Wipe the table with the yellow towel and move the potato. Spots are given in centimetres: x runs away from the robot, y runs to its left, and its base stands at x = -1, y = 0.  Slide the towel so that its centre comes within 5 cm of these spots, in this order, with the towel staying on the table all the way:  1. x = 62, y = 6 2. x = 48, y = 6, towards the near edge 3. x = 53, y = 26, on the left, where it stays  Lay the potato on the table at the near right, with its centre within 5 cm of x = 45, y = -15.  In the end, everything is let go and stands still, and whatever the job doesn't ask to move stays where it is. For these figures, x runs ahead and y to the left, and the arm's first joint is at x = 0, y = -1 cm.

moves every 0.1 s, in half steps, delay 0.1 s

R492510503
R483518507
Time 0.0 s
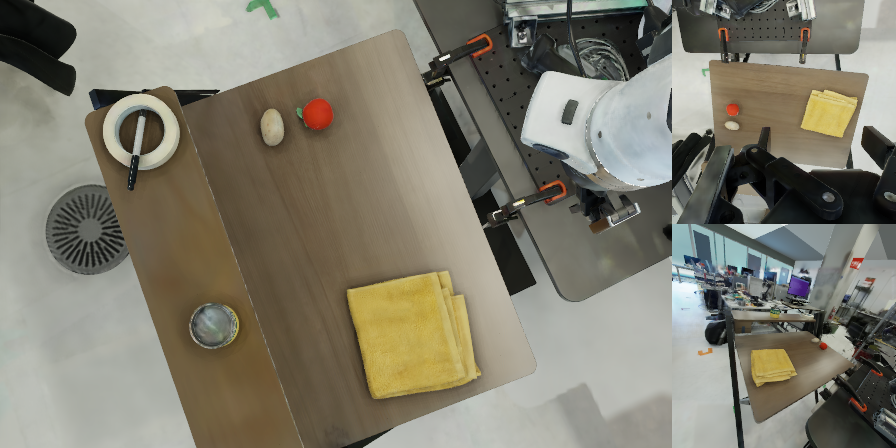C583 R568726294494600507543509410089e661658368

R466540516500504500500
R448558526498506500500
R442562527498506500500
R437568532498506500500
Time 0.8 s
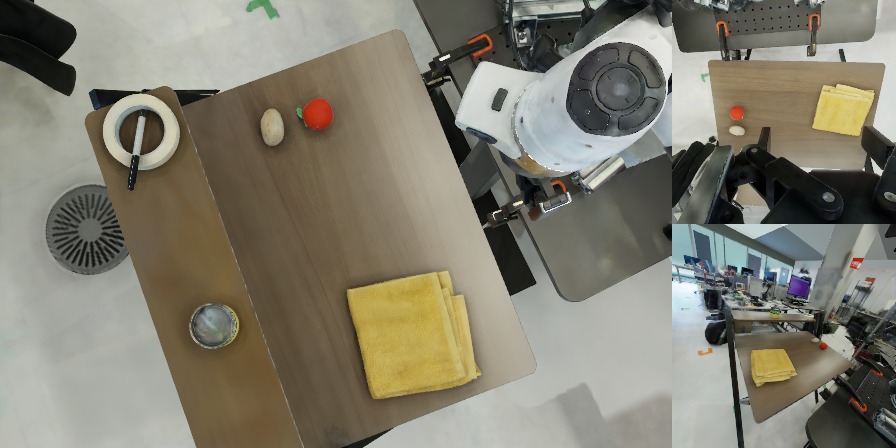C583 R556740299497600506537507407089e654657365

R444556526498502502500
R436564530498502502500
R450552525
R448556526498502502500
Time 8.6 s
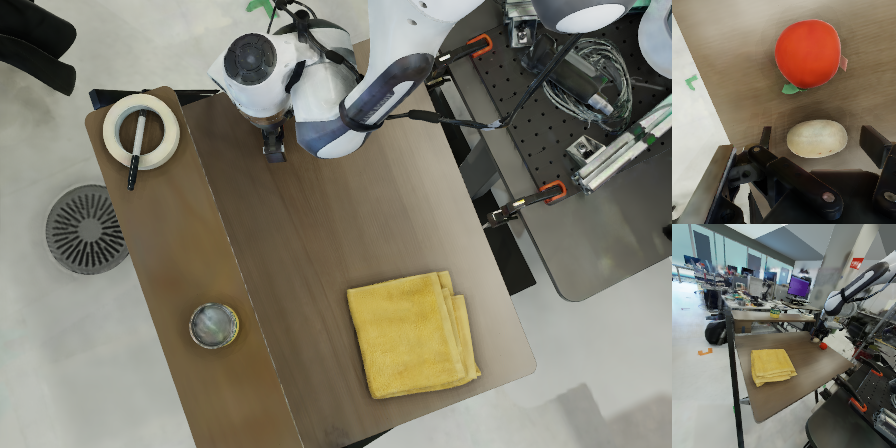C583 R483850336503600500508500400081e569708353

R491502497501500506460
R493500497501500504460
R493500497501500504460
R495500497501500504460
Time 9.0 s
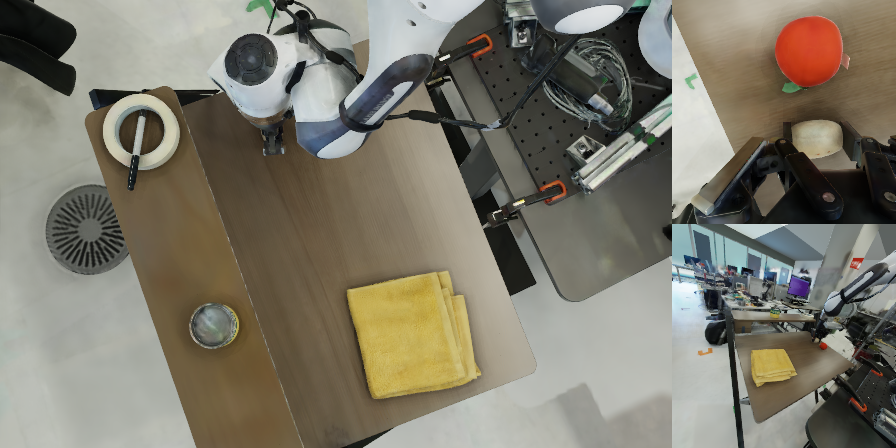C583 R483850336502600500508500400051e569708353

R497502496501500504460
R500502498500502502460
hold
R504500501
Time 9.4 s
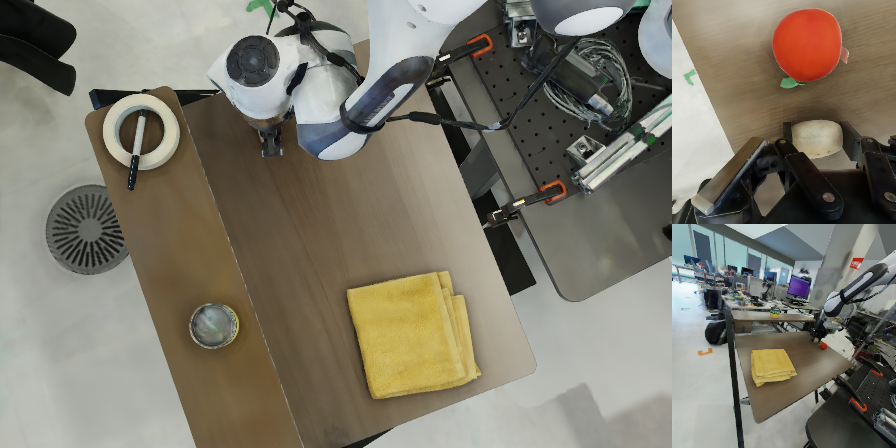C583 R482851335500600500509500400051e569708352

R504498501
R504498501
R504498501
R504498501
R504498501
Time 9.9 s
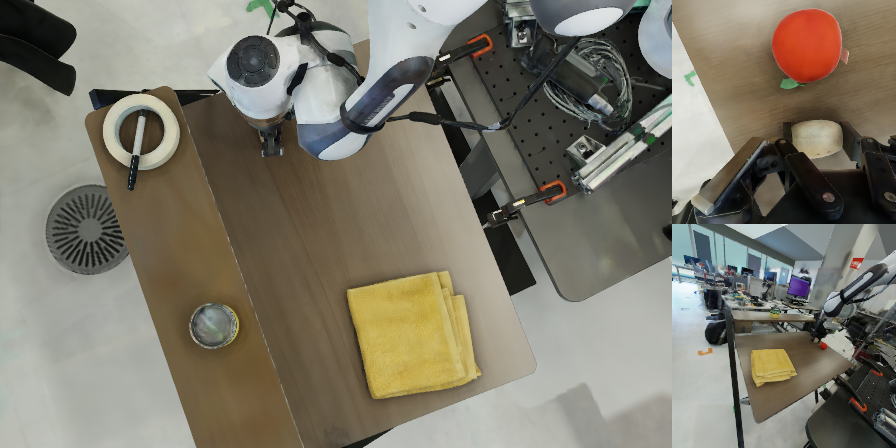C583 R482851336500600500508500400051e569708352

R504498501
hold
R502496500
R502496500
R502496500
R502496500
R502496500
R502496500
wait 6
R500488500
R500476500
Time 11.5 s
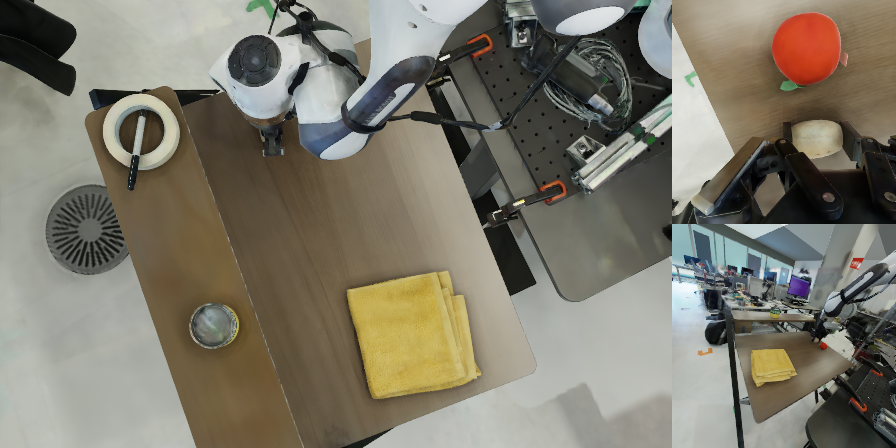C583 R482851336500600500507500400051e569708352

R500440500502494500490
R502408500502490498490
R522386508502484498490
R542376519501480496490
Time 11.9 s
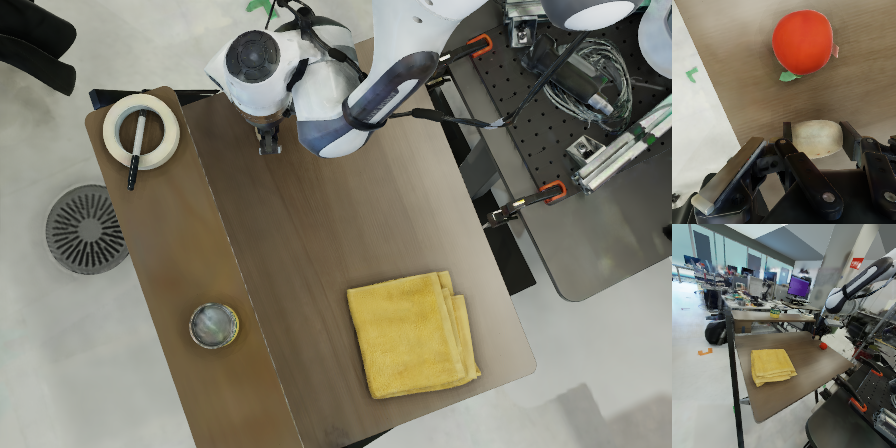C583 R481843335498600500508500400051e571703353

R573404531501480496490
R595436542501480494490
R604464548501480494490
R604482548499480496490
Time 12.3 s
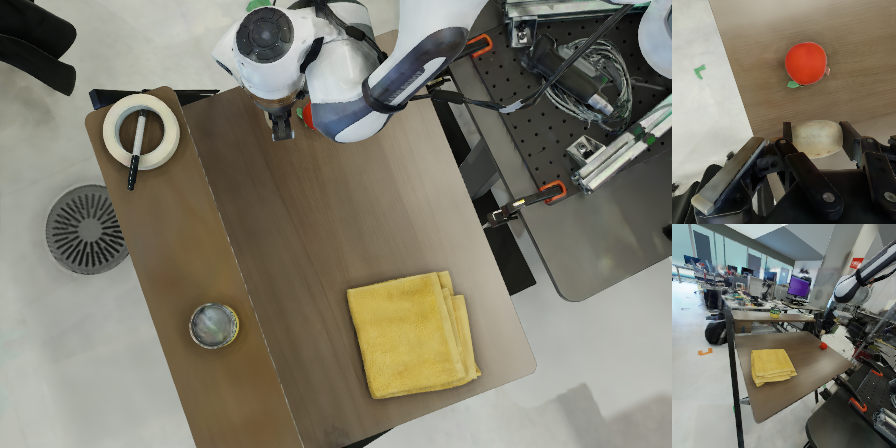C583 R488830338499600501515501401051e578691354

R598488547498480500490
R595490544498480502490
R567490531498484502490
R565488531496484503490
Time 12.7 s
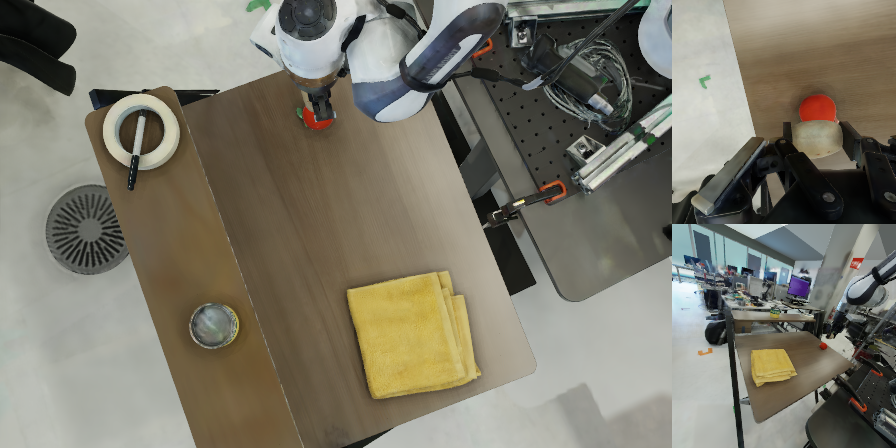C583 R503829345501600502521501402051e584682358

R567488531496482503490
R574488537496480503490
R554488531498484502490
R554498531499484504490
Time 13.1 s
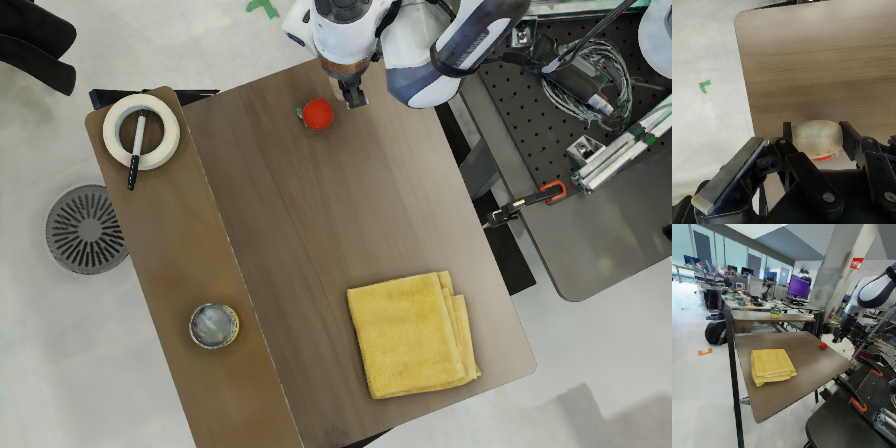C583 R514829350502600501526501403051e589678360

R556510530499482504490
R552516527499482504490
R539542523499482504490
R519556517497482505490
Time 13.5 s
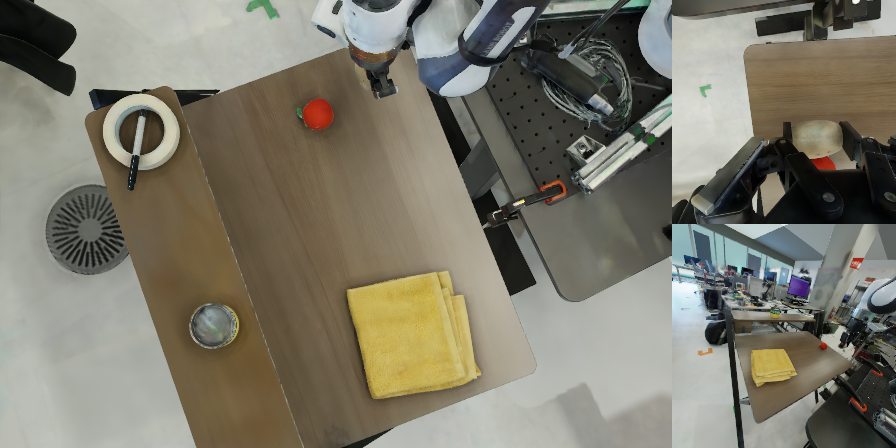C583 R524831354502600501531501405051e592675362

R504564511497482505490
R492560510498486502490
R483560505498486502490
R476556504498488502490
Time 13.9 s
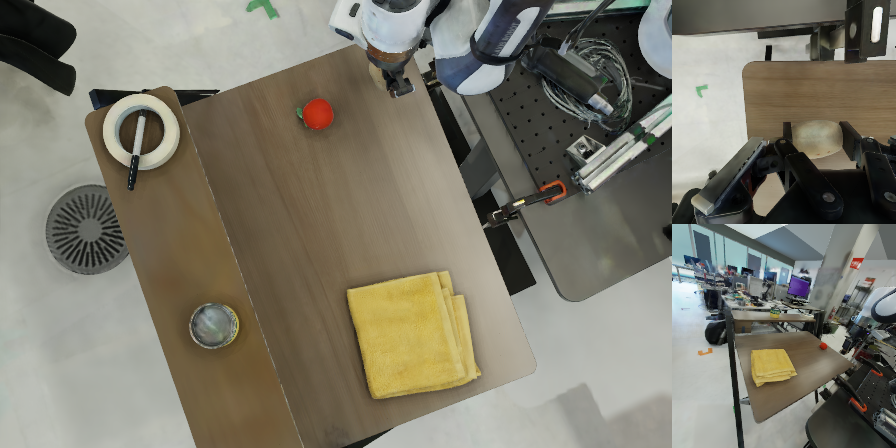C583 R529838356502600501535500406051e589677363

R470550503499488504490
R466546504499488504490
R466542504499490504490
R466536504499490504490
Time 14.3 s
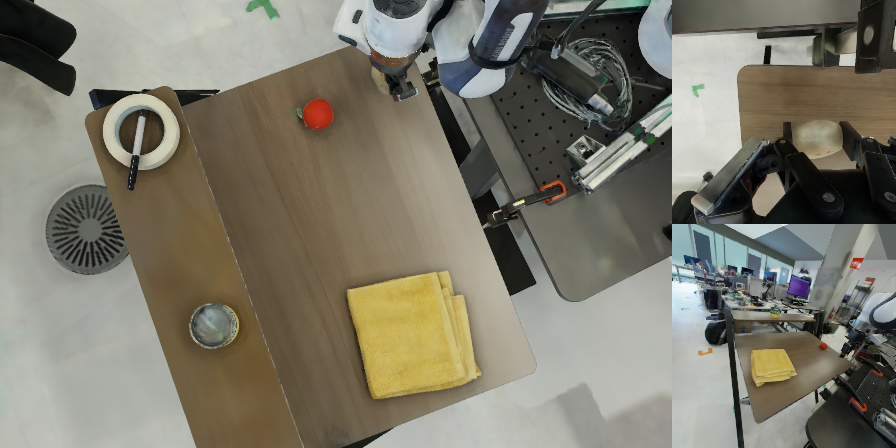C583 R530843356502600501538500407051e586681363

R466536504499492504490
R466536504501492504490
R468536504500492502490
R468532504500492502490
